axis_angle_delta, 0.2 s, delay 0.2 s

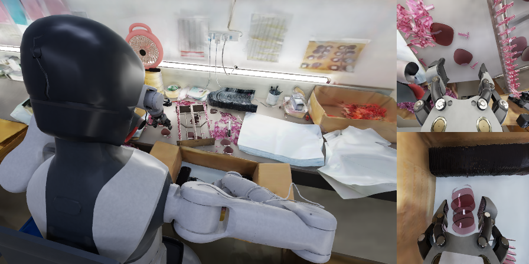R 209 -181 63, 2 64 -77, 100 -3 0, 72. L 515 77 206, 28 -2 -96, -13 -99 -1, 73. Camera -181 -279 935, 68 15 -71, 22 -98 0

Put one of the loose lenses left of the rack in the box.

right position: -0.2 0.0 -0.1; rotation: 0.02 0.99 0.14 0.5; gripper: 7.4
left position: 0.0 0.0 0.0; rotation: -0.39 -0.84 0.39 0.1; gripper: 7.4
